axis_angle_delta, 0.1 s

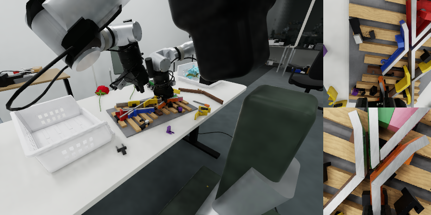R 269 -73 52, 6 -26 -97, -97 -23 0, 9. L 240 117 190, 0 -25 -97, 100 0 0, 19. Camera -295 509 447, 62 -62 -48, -70 -71 0

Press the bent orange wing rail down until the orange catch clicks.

right position: 0.0 0.0 -0.3; gripper: 0.0
left position: 0.0 0.0 0.0; rotation: -0.33 0.76 0.56 0.1; gripper: 2.0
